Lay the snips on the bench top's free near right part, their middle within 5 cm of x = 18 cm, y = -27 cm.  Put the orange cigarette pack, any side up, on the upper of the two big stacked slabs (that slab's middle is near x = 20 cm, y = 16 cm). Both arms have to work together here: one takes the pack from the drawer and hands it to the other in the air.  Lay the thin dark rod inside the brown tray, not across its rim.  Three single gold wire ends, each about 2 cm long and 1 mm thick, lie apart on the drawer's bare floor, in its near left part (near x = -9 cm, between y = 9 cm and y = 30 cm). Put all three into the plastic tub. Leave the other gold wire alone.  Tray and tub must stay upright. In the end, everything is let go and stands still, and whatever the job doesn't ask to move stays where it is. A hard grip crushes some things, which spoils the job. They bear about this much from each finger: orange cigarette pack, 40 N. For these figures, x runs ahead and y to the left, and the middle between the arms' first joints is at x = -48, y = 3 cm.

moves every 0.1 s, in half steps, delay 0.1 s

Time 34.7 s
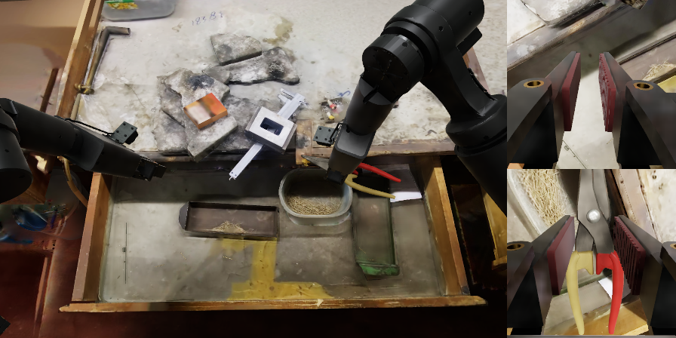C563 R534658329503598520538481590031e591599269 L446654325520594529586498450015e382623264

R568490575492488496490e499466516
R570492566490488497490e499464514
R569494558490486499490e499464514
R565496549492484500490e503468512
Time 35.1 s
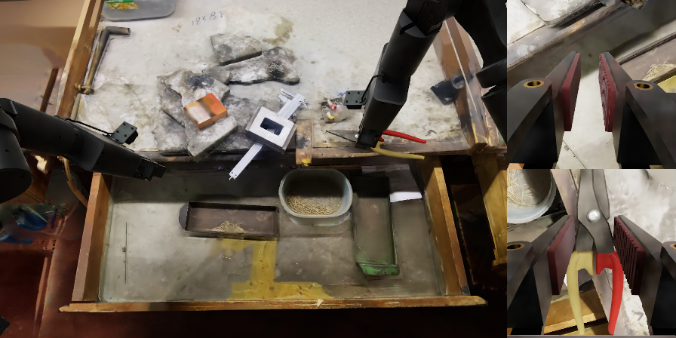C563 R548656344504599514526486595031e591593272 L446654325520594529586498450015e382623264

R560500537492486500490e503470510
R554500529492488502490e501470510
R543502520492488502490e500474508
R535502512492490502490e498478506
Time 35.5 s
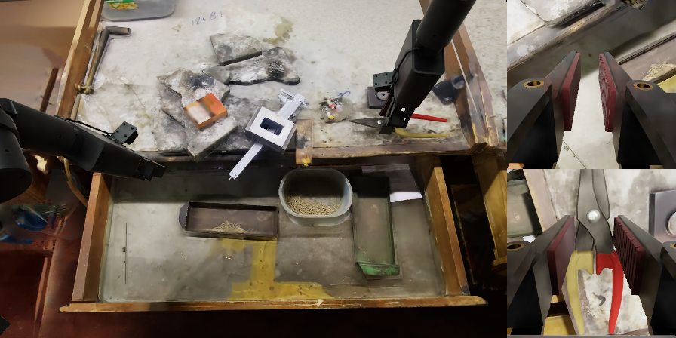C563 R560656351502600508514492599031e592587275 L446654325520594529586498450015e382623264

R524502509494492502490e500484504
R514502503e502492502
R504500502e504500500
hold
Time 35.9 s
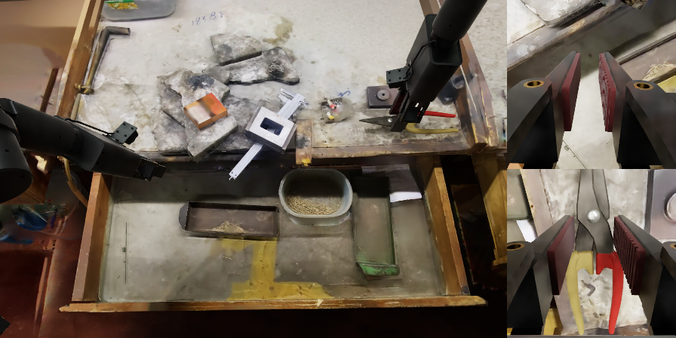C563 R564657353501600505509495599031e591584275 L446654325520594529586498450015e382623264

hold
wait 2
R500510500
R502520498
R502526498
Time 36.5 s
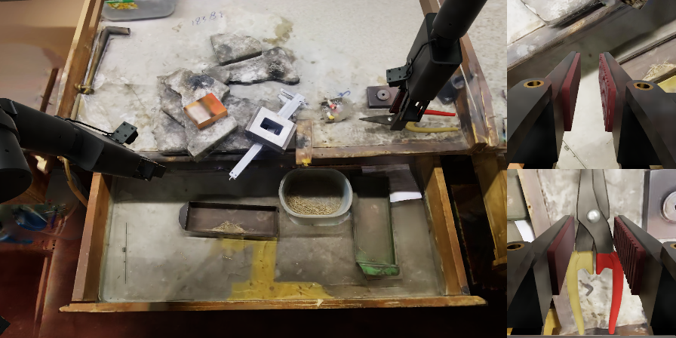C563 R564657353501600505509495599031e591584275 L446654325520594529586498450015e382623264

R500528498
R500522500
R500514500
R500506500500500502518
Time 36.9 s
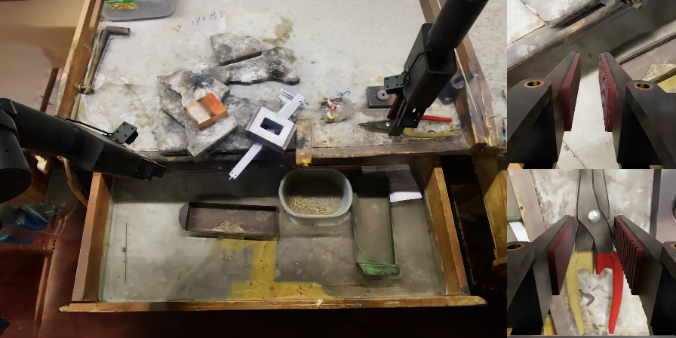C563 R565662353501600505509495599031e592586275 L446654325520594529586498450015e382623264

R500502500500500502518
R500488498500500500515
R500476496
R500476496
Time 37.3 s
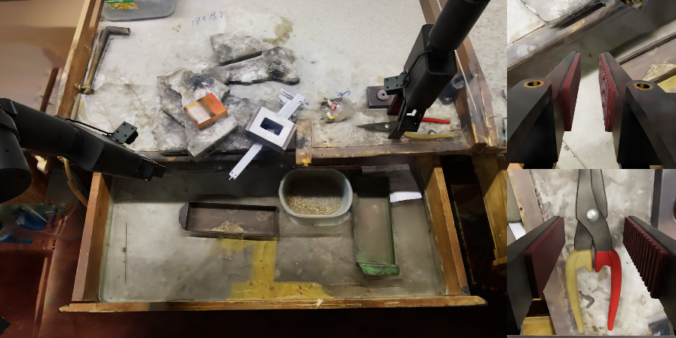C563 R565662353500600505509495599047e592587275 L446654325520594529586498450015e382623264

R500476496
R500474494
R500476496
R500478494
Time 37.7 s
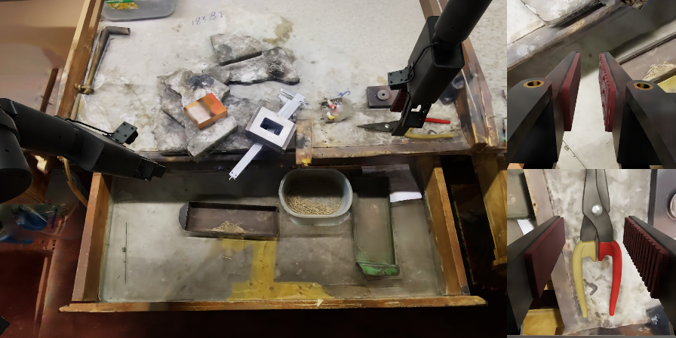C563 R565657352501600505509495599047e593586275 L446654325520594529586498450015e382623264

R499474490
R499476490
R500488496
hold
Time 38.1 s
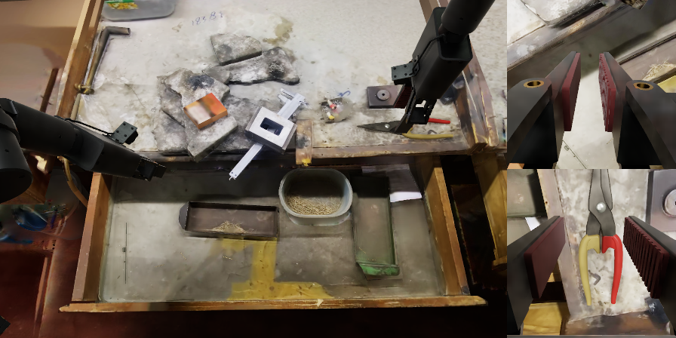C563 R564652350500600506509494599047e594585275 L446654325520594529586498450015e382624264

hold
hold
L489522485496492502500e503512488
L463578446488472509500e507546450
L434634395481450513500e511580401
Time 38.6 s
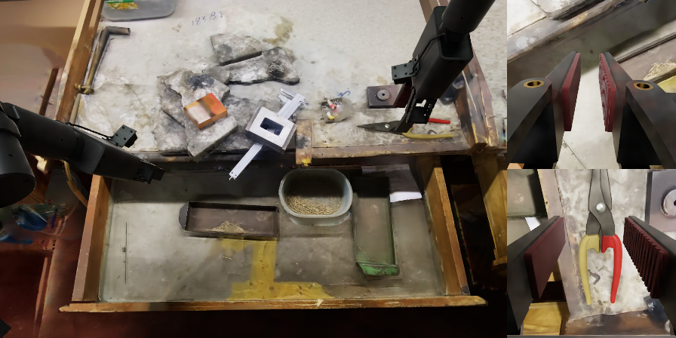C563 R564651350500600506509494599047e594585275 L444658323516594529590498456015e383627260

L414660348475436517500e513596359
L407648327475432517500e514586343
L419610340481440515500e511562357
L448564389489462511500e507534402
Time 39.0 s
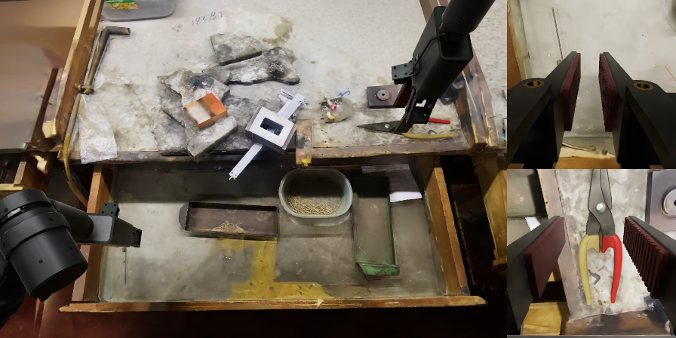C563 R564651350500600506509494599047e594585275 L426686294494599516600505502015e385642236

L479526449494488504500e504512458
L497506486
hold
hold
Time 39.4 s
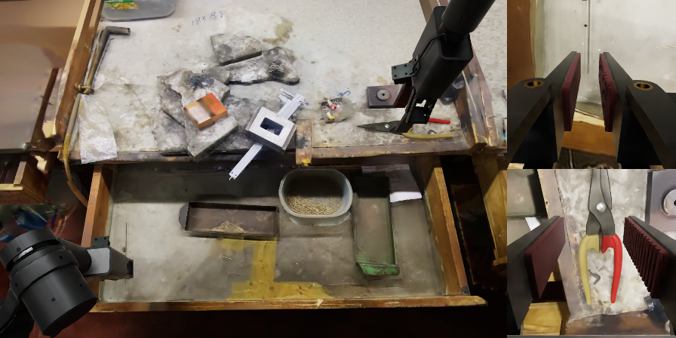C563 R564651350500600506509494599047e594585275 L422692283490599511599509512015e386646225

hold
L498510506
L497520510500500502500
L496520508
L496520504e465494518
L496522502500500502500e459492522
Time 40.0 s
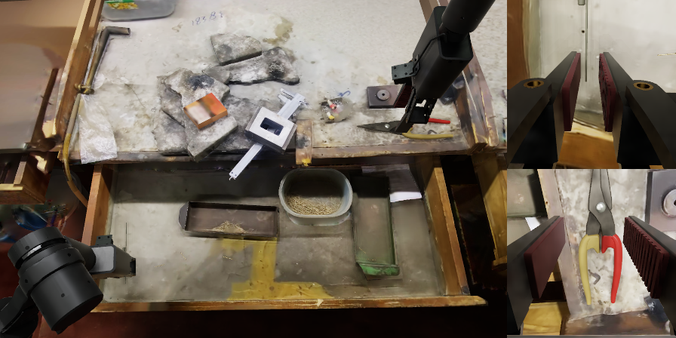C563 R564651350500600506509494599047e594585275 L423695285490599512599509512015e385646225

L490520505
L494512504
L498508502
L498510500e479494513
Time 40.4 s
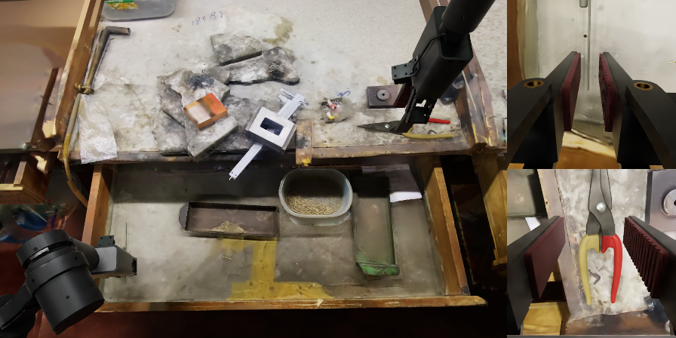C563 R564651350500600506509494599047e594585275 L421698286489599512599510512015e379645228

L500506500e481494513
hold
L498500500500500502494
L500500500500500500494
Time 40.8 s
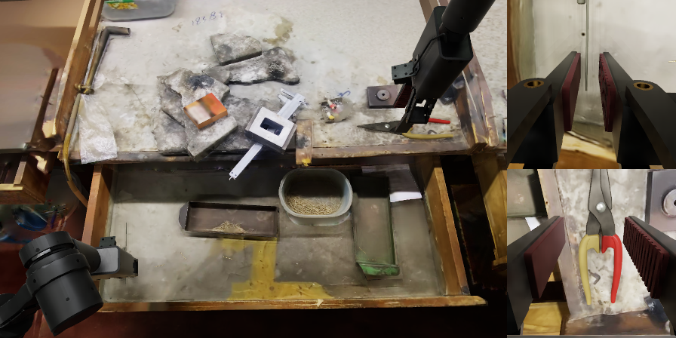C563 R564651350500600506509494599047e594585275 L422699285489599512599510512014e377644229

L500500500500500500491
L500500500500500500494
hold
hold
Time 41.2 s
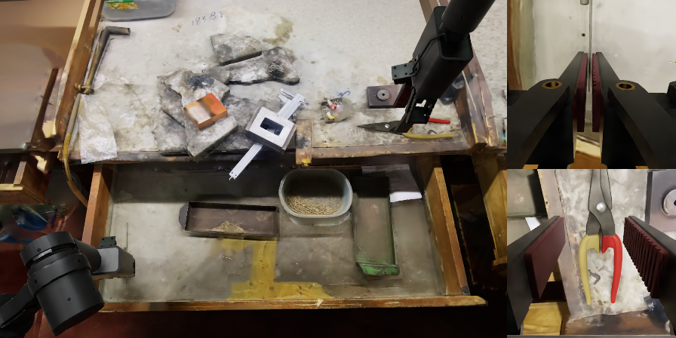C563 R564651350500600506509494599047e594585275 L422699285489599512599510512004e377644229

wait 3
L502488500
L504476498
L504476500
L506478500e497492522
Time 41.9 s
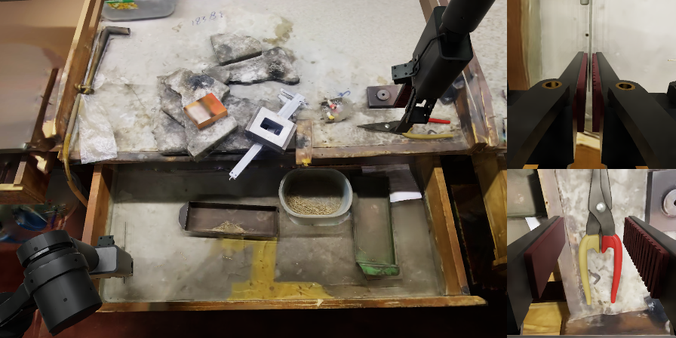C563 R564651350500600506509494599047e594585275 L421697285488599512599511512004e378644230

L506474502e497490526
L504476502
L504488502
hold
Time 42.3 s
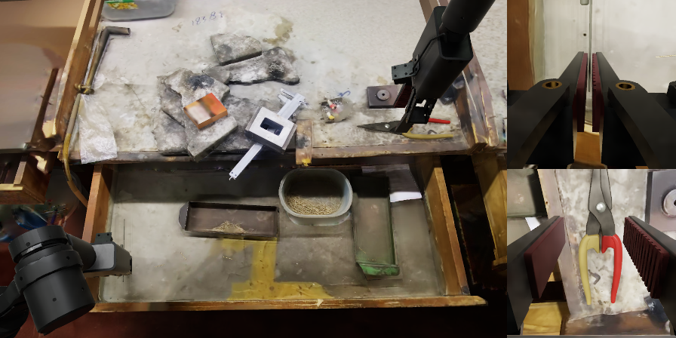C563 R564651350500600506509494599047e594585275 L422692285488599512599510512004e378643234

hold
hold
L508498506502504500497e500498506
L531492520504520500497e503490522
L560484537508542500497e504482542
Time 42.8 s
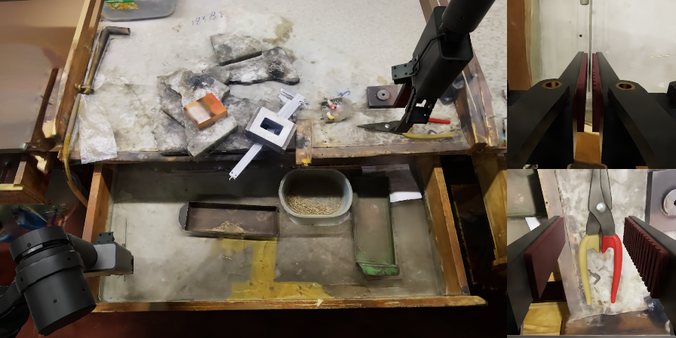C563 R564651350500600506509494599047e594585275 L424692286489599513599510508004e379642235

L585476548512558501497e505470560
L601472553514572503497e506460574
L607474552516580507497e506450580
L605478549517586511497e507438586
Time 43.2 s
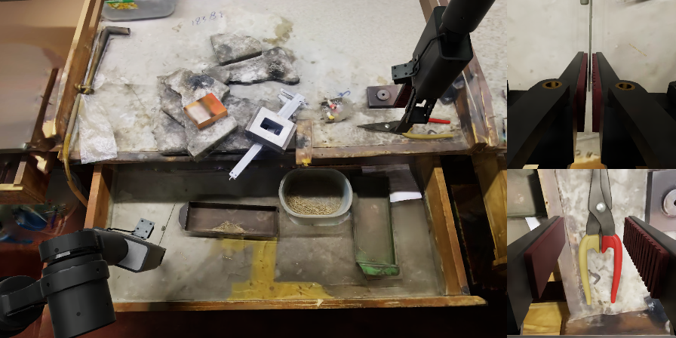C563 R564651350500600506509494599047e594585275 L443687295497597525592512463004e380635248

L596484541515588517497e509428588
L578490540515584521497e508422584
L558498541513578523497e506420576
L538504540511570523497e505420566
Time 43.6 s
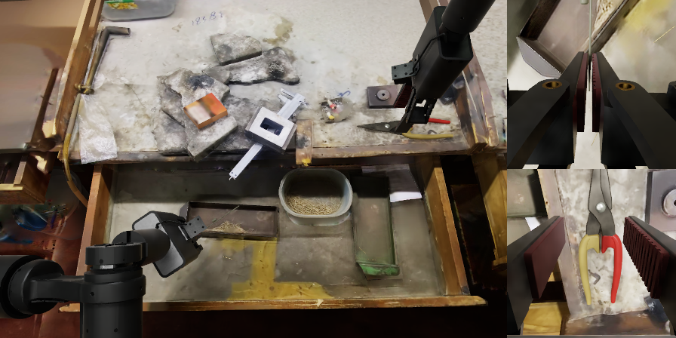C563 R564651350500600506509494599047e594585275 L462685303504594534549528417004e382621264

L520508541509560524497e503424556
L506510540507550524497e504430546
L496506538507538520497e502442534
L494504532505526514498e499454524
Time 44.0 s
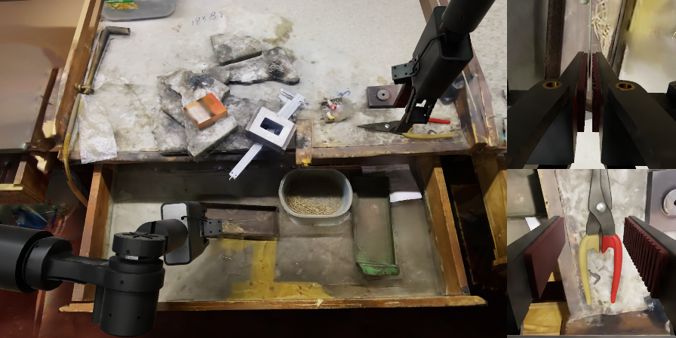C563 R564651350500600506509494599047e594585275 L467687310504593538504537407004e383607275

L495502520502514508498e499472514
L497500510e498490506
hold
hold
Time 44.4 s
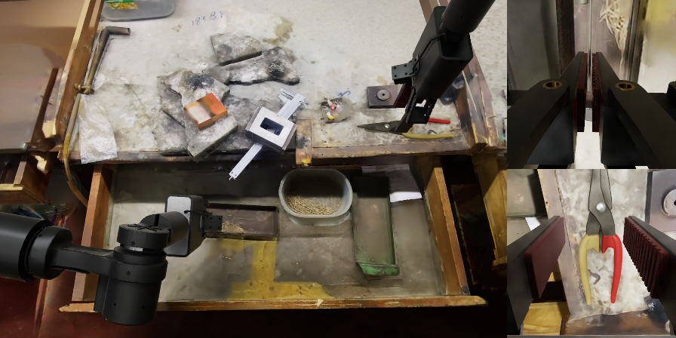C563 R564651350500600506509494599047e594585275 L466688313503592539493539408004e383602278

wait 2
L500512504
L502522506
L500516504
L500514506
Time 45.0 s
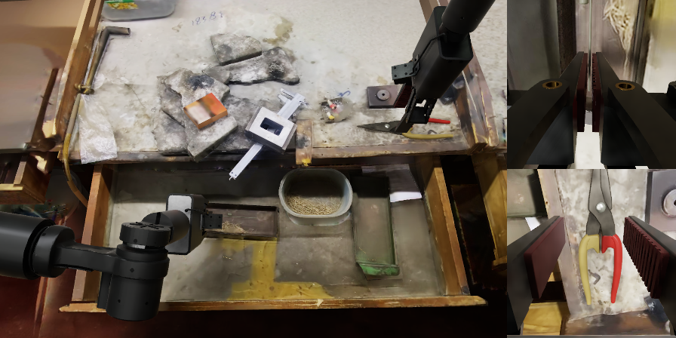C563 R564651350500600506509494599047e594585275 L465690315503592539494539408004e383602278

L500516508
L500512504
L500506502
L500506502
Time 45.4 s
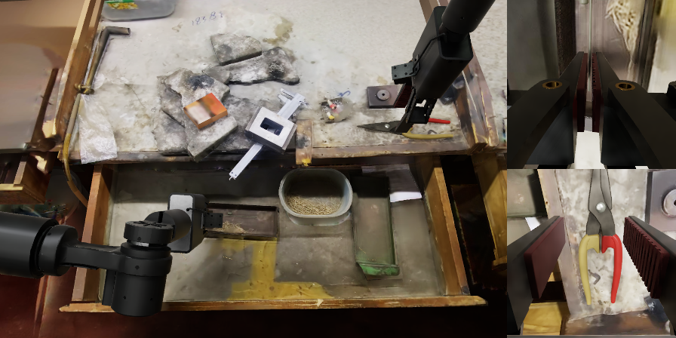C563 R564651350500600506509494599047e594585275 L465692316503592539494539408004e383603277

L500504502500500500514
L500500500500500500511
L498490494500500500509
L497480490
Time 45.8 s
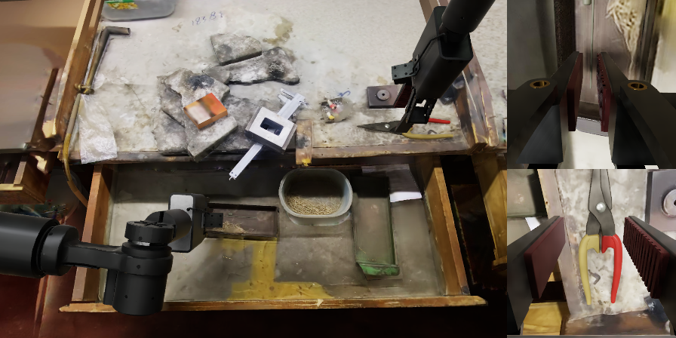C563 R564651350500600506509494599047e594585275 L465693316503592539494539408012e383603277

L497476490
L495476488500500498522
L493476486500500498522
L491476486500500500516
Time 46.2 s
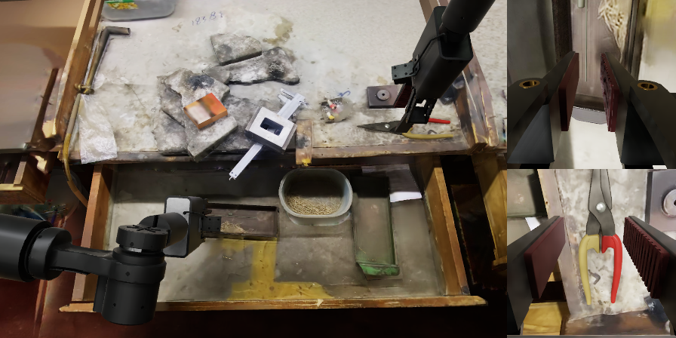C563 R564651350500600506509494599047e594585275 L465689313503592539493539408024e382602278

L496486492
hold
hold
hold
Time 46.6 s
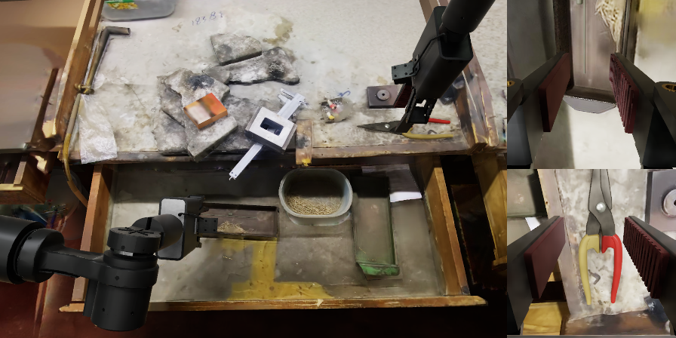C563 R564651350500600506509494599047e594585275 L464686312503592539493539408033e381601278

L502500500500496500500e502500500
L506500498498490496500e508504498
L510500495496480492500e510508495
L514502491495470488500e516512495
L517504485493462486500e520516493
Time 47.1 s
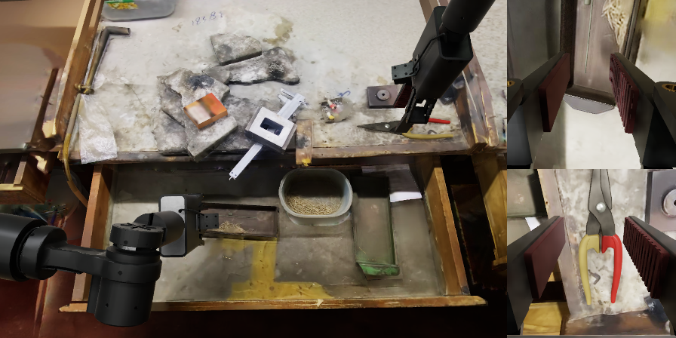C563 R564651350500600506509494599047e594585275 L465686312503593538506538407033e382602278

L521506483491456484500e526520491
L523506479491452482500e527522489
L523508475489446483500e529524486
L522510471487444483500e531524484
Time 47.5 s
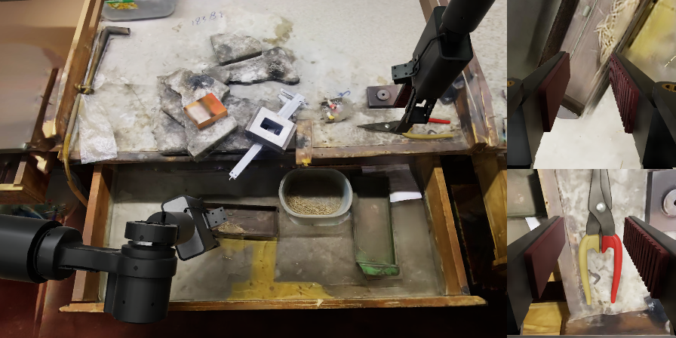C563 R564651350500600506509494599047e594585275 L469687308502594533542529414033e387606276

L522512467487444485500e531522484
L520514465487444487500e533522482
L520514463487444489500e531522480
L518514461487448491500e529522480
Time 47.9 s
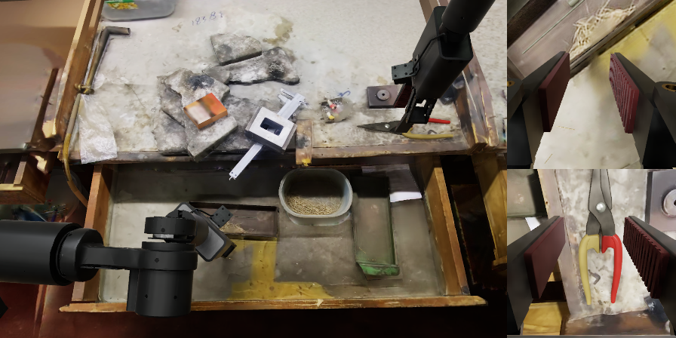C563 R564651350500600506509494599047e594585275 L473689302500597525577516439033e393610272

L514512463488454493500e525518483
L512510467490460493500e519516485
L511508471492466494500e517514487
L507508478492476498500e515510489
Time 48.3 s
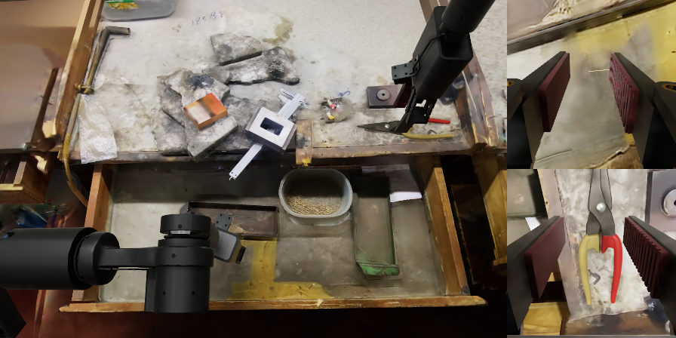C563 R564651350500600506509494599047e594585275 L475691295499599517594506467033e398614269

L505506486496488500500e510506493
L502502494e502502498
hold
hold
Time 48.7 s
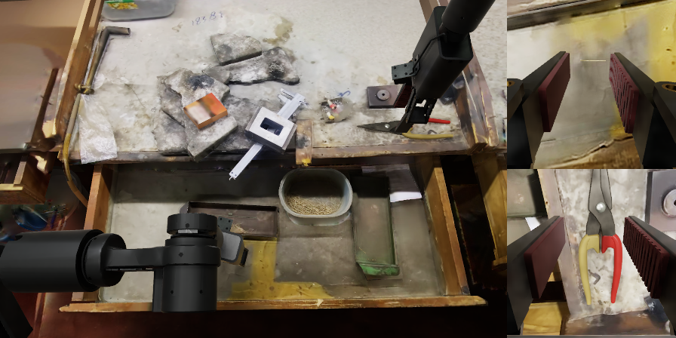C563 R564651350500600506509494599047e594585275 L476692293498599514597505475033e400615268

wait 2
L502512500498498498500e496504498
L504534500e492512492
L502538502498500496500e491514490
L500522500e492510494
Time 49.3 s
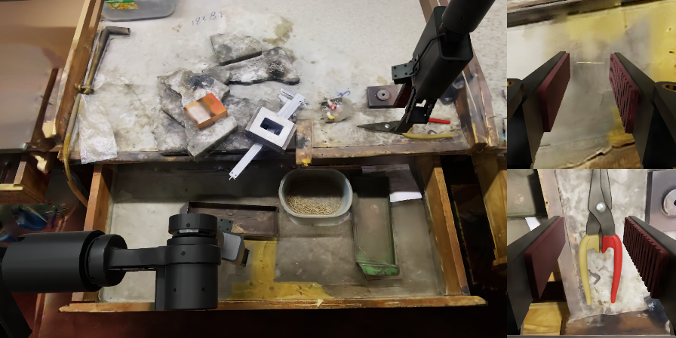C563 R564651350500600506509494599047e594585275 L477696293500599513597503476033e399616267

L498506498
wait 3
L500502502
L500502504
hold
L500504502
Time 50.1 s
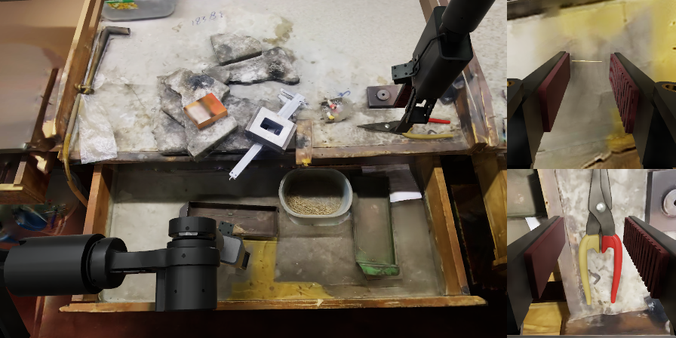C563 R564651350500600506509494599047e594585275 L477698292501599513597503476033e399617266

L500506500
hold
L500502500500500502494
L500500500500500502494
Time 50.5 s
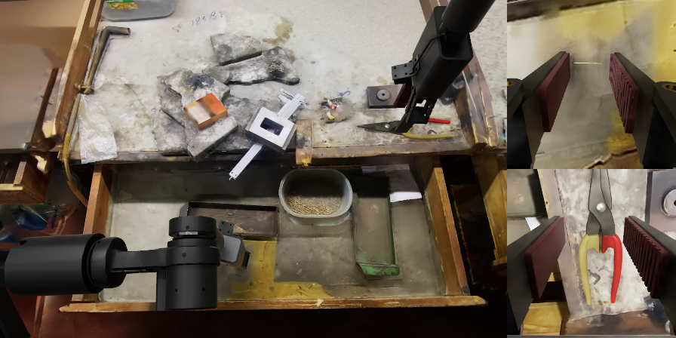C563 R564651350500600506509494599047e594585275 L477698293501599513597503476032e399617266

L500500500500500500488
L500500500500500500488
L498500500500500500488
L500500500500500500490
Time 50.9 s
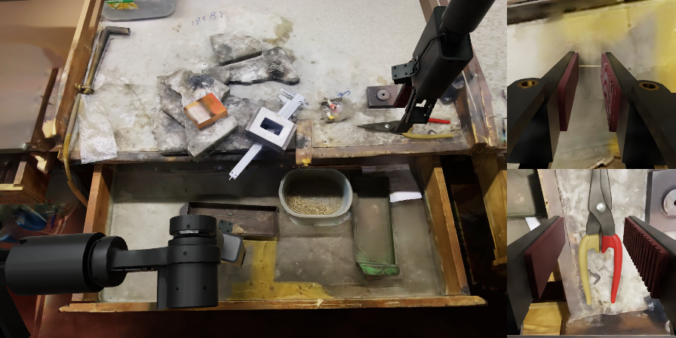C563 R564651350500600506509494599047e594585275 L477698293500599513597503476018e399617267

L500500500500500500491
L500500500500500500494
L500500500500500500494
L500500500500500500504
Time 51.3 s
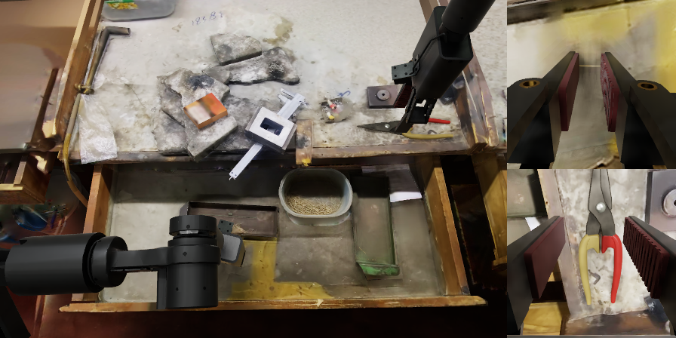C563 R564651350500600506509494599047e594585275 L477698293500599513597503476018e399617267

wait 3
L518492499502500498500e510490505
L562470495504502494500e535462520
L604444493505502490500e562430533
L616432492507502490500e574410534
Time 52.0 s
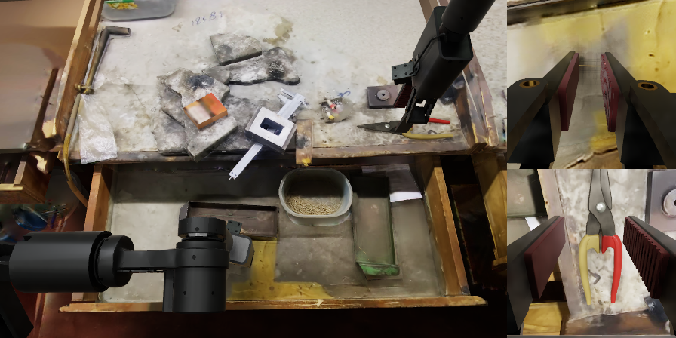C563 R564651350500600506509494599047e594585275 L485695292503599514597500476018e403612269

L602432497510500491500e570410528
L564454501508500496500e547438516
L528480503e520472505
L506494502
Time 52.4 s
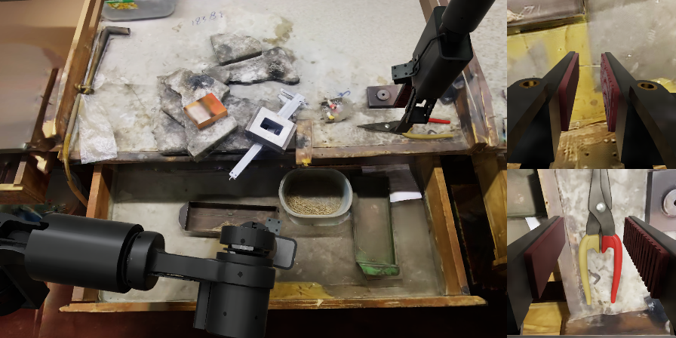C563 R564651350500600506509494599047e594585275 L502684291508598519597496476018e414598274

hold
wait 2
L515494515502500496500e502504498
L553474555505500488500e513510489
L583458598511500479500e529516480
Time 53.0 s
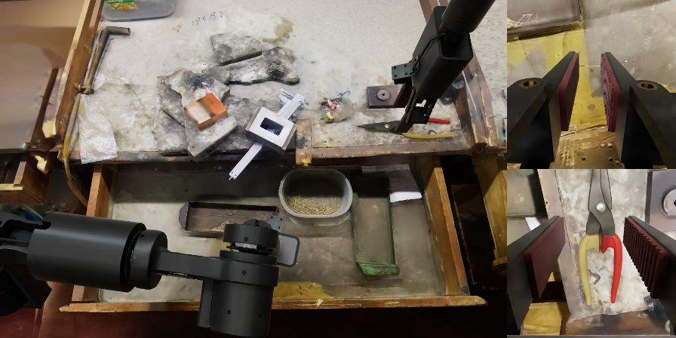C563 R564651350500600506509494599047e594585275 L505683295510597520597495475018e416598273

L582460620513500477500e535522472
L558478617511498483500e538522468
L531500591508496492500e536518470
L513510551e525512479
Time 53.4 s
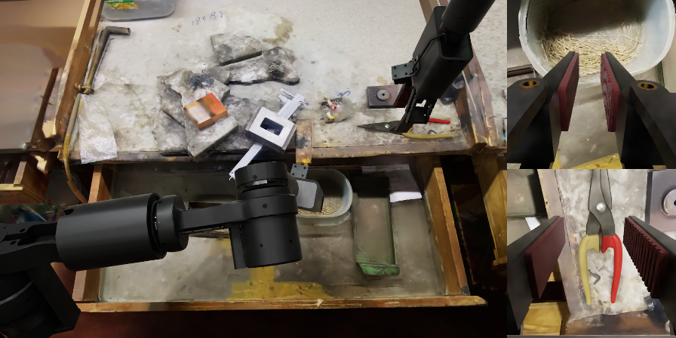C563 R564651350500600506509494599047e594585275 L519676318523593529595485474018e422601268

L503506518e510506491
hold
hold
hold
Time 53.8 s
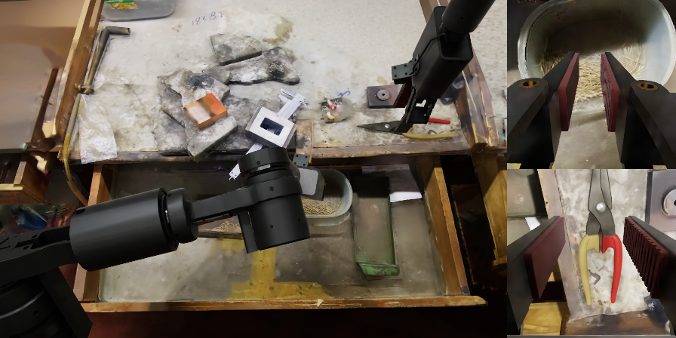C563 R564651350500600506509494599047e594585275 L520677323523593530595484475018e425603266

hold
L504520504e506508492
L509558510e515518479
L506570506e515522475
L500540500e507514486
L500510498
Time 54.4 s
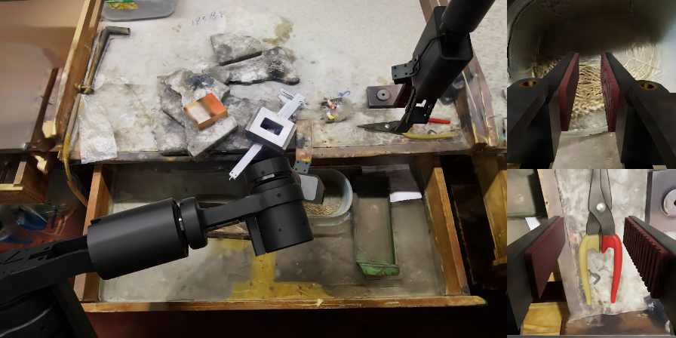C563 R564651350500600506509494599047e594585275 L521687324523593530595484475018e427605263

hold
hold
hold
hold
L500500500502502500514
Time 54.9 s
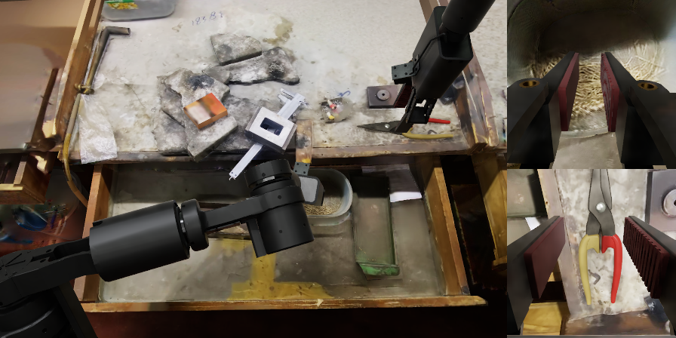C563 R564651350500600506509494599047e594585275 L521687324523593530595484475018e427606262

L500500500502502500514
L500500500500500500512
hold
hold
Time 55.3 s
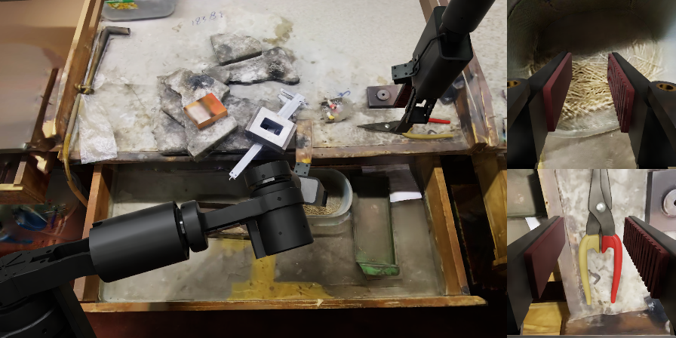C563 R564651350500600506509494599047e594585275 L521687324523593530595484474029e427606262

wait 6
L498490498e496498504
L492464492e485494515
L483436487498498498500e469490528
L471416483e460486534
